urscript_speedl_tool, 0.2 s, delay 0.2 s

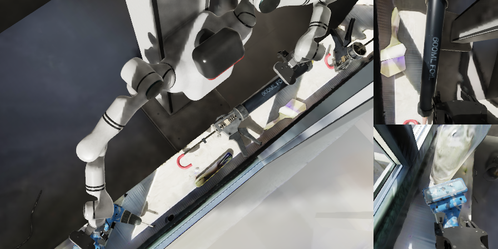R -349 1460 -70, -20 94 -27, -81 -1 58, 54. L 414 1381 623, 1 95 31, -67 -23 71, 63. Camera 1495, 0 97 25, 100 0 0

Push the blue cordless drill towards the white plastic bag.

speedl(in_tool([0.003, 0.004, 0.002, 0.01, -0.03, 0.00]), a=5) # right
rq_move(0) # right
speedl(in_tool([0.000, 0.000, 0.000, 0.00, 0.00, 0.00]), a=5) # left
rq_move(0) # left
